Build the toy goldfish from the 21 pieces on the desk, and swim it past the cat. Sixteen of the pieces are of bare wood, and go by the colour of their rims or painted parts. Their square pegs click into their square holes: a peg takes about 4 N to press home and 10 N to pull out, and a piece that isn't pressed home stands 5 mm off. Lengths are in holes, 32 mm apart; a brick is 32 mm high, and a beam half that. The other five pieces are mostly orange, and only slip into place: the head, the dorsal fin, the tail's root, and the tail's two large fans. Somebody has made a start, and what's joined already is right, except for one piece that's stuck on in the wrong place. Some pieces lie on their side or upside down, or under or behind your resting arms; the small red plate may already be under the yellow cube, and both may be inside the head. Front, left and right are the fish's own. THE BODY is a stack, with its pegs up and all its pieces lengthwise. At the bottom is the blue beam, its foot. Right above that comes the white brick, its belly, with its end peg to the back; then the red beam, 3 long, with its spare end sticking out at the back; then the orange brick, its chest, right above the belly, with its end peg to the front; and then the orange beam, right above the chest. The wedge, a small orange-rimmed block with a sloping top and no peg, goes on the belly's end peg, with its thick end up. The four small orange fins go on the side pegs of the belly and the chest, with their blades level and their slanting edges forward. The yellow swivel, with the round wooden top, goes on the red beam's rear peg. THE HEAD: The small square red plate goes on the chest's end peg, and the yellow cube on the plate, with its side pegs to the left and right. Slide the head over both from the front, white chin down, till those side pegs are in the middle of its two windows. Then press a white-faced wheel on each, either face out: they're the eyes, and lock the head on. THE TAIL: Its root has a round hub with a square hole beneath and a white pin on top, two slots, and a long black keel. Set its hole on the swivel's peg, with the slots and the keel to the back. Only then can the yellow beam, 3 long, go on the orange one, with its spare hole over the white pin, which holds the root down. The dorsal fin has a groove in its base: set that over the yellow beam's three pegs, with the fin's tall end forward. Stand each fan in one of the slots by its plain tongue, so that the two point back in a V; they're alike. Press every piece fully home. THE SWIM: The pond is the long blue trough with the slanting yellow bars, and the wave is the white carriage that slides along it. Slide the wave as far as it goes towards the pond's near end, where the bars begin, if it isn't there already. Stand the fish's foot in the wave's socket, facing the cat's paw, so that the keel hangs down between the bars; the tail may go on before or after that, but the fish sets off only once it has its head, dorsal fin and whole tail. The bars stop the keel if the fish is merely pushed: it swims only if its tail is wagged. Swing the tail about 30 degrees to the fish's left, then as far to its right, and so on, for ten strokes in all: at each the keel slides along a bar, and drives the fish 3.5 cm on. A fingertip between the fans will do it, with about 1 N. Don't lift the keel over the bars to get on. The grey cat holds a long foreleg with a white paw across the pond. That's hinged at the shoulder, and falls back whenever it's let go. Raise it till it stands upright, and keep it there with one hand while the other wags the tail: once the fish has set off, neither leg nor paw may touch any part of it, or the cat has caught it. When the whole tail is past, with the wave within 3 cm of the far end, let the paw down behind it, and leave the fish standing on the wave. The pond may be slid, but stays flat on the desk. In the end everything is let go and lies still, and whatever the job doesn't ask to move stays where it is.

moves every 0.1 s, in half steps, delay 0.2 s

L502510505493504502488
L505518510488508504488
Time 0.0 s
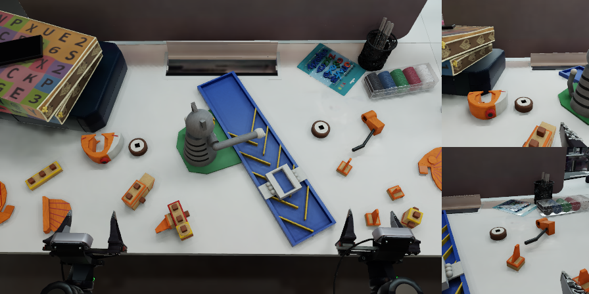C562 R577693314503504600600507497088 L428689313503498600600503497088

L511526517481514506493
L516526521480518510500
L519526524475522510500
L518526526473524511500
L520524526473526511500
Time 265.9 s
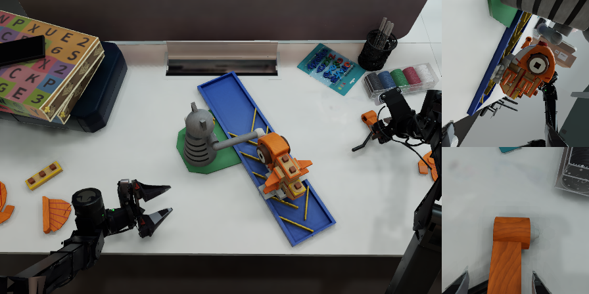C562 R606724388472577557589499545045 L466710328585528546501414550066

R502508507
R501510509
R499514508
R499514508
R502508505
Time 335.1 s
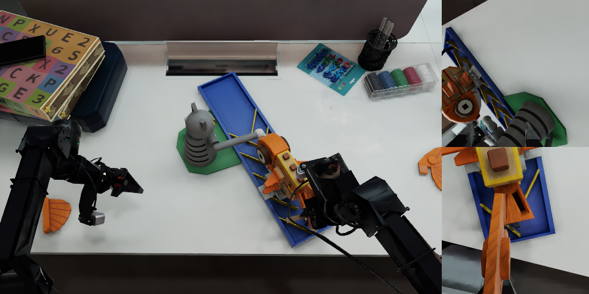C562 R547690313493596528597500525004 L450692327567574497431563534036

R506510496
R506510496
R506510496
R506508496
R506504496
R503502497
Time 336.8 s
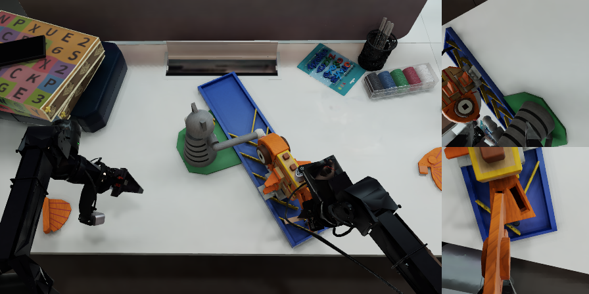C562 R547694312495597525597499523004 L450692327567574497431563534036

R494500500
R496500501
R495498502
R496498501
hold
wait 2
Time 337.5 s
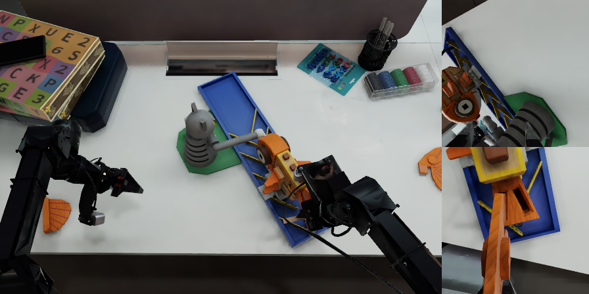C562 R547695312495597524597500523004 L450692327567574497431563534036

hold
R499502502
R499506504501502503496
R497508501
R498506499
R503504499
R506504500
R504504499
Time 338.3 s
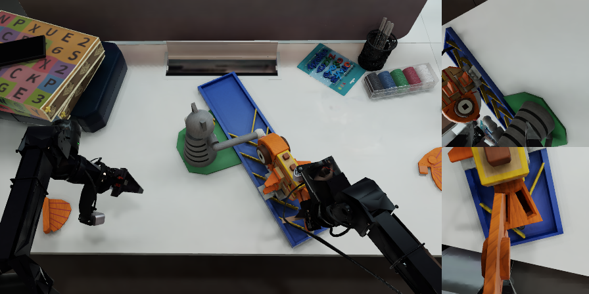C562 R546696313493597525598501522004 L450692327567574497431563534036

R501504498
R499506497
R500508500
R500506500
hold
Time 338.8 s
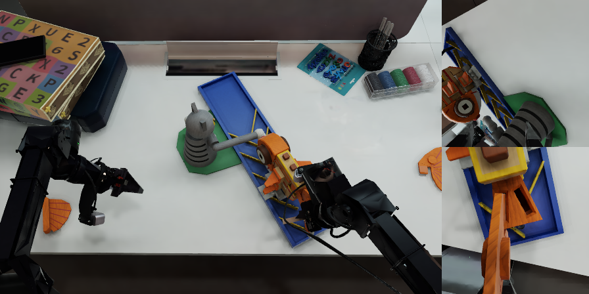C562 R546696313493597525598501521004 L450692327567574497431563534036

hold
hold
R502508501
R501512498501498496496
R501514498
R502514501
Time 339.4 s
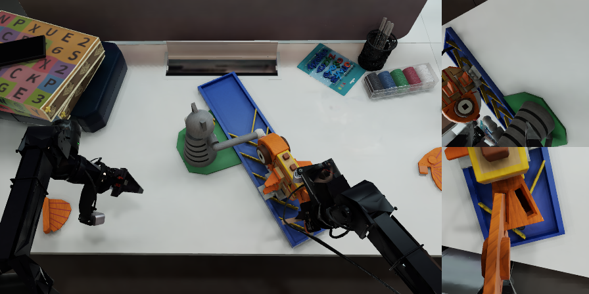C562 R546698313493597525598501522004 L450692327567574497431563534036

R502514501497500497496
R501512503495500496496
R502514501500500500496
R503514497508500503496
R504510495500500500496
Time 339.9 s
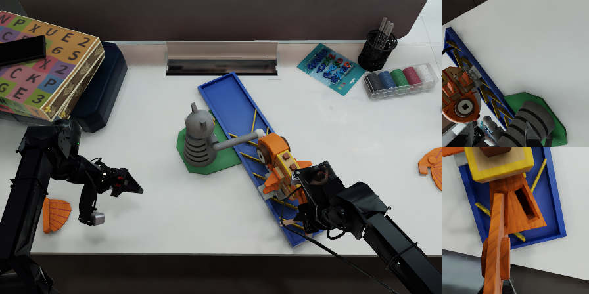C562 R546700313495597525598500522004 L450692327567574497431563534036

R503504497489500494496
R504504495491500495496
R505508491496500499496
R505508491
R505508493
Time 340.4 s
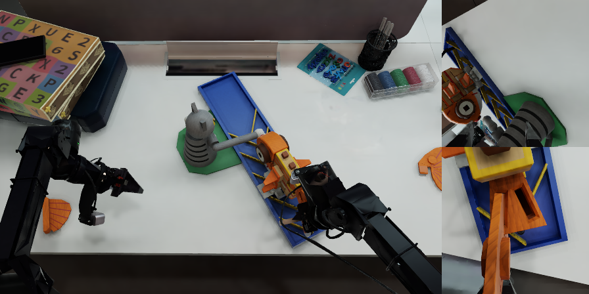C562 R546701314494596526598500522004 L450692327567574497431563534036

R505508493
R505508493
R505508493
R505506493
R502506494
R502504494
R501504496
R503504497
R501502496
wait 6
R503502499501500498536
R503502499501500498536
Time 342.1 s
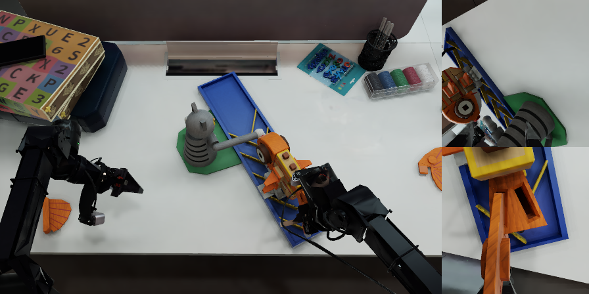C562 R546701313493596526598501522004 L450692327567574497431563534036

R497492509506500502527
R491484518509500503508
R492486516509500503500
R496492511506500502500
R498496506
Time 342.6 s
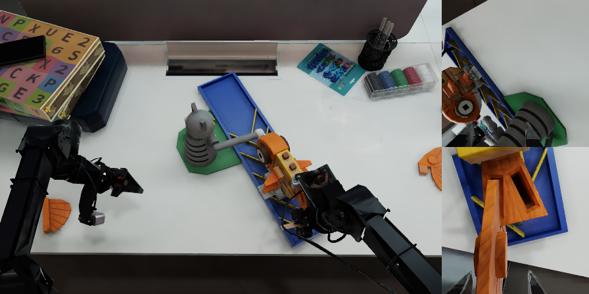C562 R547703311495597523598500522039 L450692327567574497431563534036

hold
R499478497
R501456492501500503500
R508432488499502502500
R515418486
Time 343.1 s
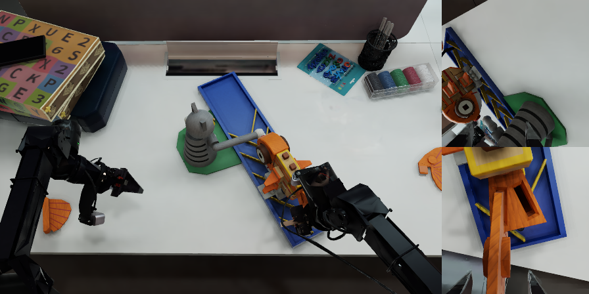C562 R546699313494596526597500522040 L450692327567574497431563534036

R532412499496510501500
R548414509492516499500
R559456519490520499500
R564494523489520500500
R565512527489520502500
